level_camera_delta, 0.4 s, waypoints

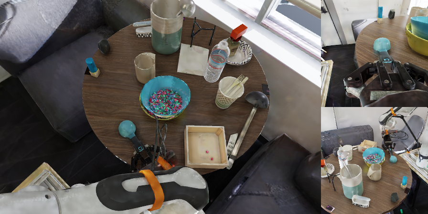R -69 700 195, -50 40 77, 84 1 55, 21. Camera 733, 1 90 44, 100 -1 0

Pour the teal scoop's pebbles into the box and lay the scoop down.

R510508507497498497480
